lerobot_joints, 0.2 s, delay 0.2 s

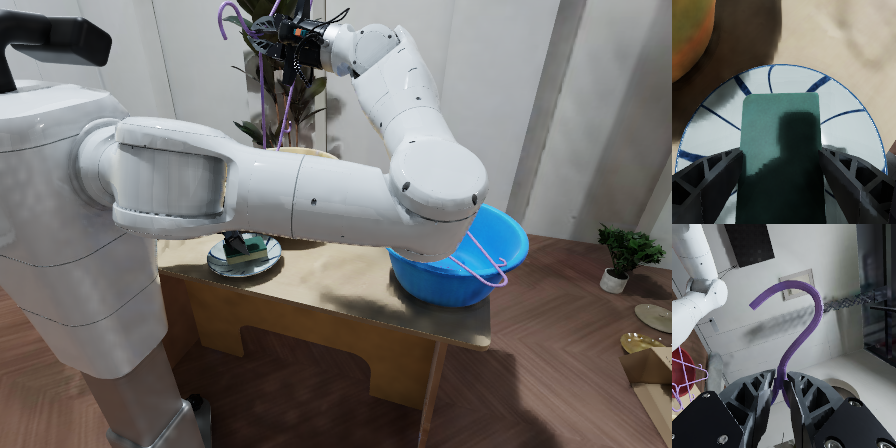R joints -22 -17 42 -108 49 -38 41, 376 -82 582, 8 99 11, 34 -13 93, 13. L joints 17 -46 13 -109 -98 39 32, 399 42 55, 30 -30 -90, -70 -71 0, 58. Camera -286 -516 637, 79 33 -51, 38 -92 0
{"right_j1.pos": -21.6, "right_j2.pos": -17.0, "right_j3.pos": 41.8, "right_j4.pos": -108.3, "right_j5.pos": 49.4, "right_j6.pos": -37.8, "right_j7.pos": 41.4, "right_grip.pos": 17, "left_j1.pos": 16.7, "left_j2.pos": -45.8, "left_j3.pos": 13.2, "left_j4.pos": -108.9, "left_j5.pos": -98.3, "left_j6.pos": 39.2, "left_j7.pos": 32.2, "left_grip.pos": 73}

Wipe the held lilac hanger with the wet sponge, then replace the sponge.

{"right_j1.pos": -21.6, "right_j2.pos": -17.0, "right_j3.pos": 41.8, "right_j4.pos": -108.3, "right_j5.pos": 49.4, "right_j6.pos": -37.8, "right_j7.pos": 41.4, "right_grip.pos": 0, "left_j1.pos": 16.4, "left_j2.pos": -46.9, "left_j3.pos": 15.7, "left_j4.pos": -107.3, "left_j5.pos": -97.5, "left_j6.pos": 37.1, "left_j7.pos": 31.2, "left_grip.pos": 22}
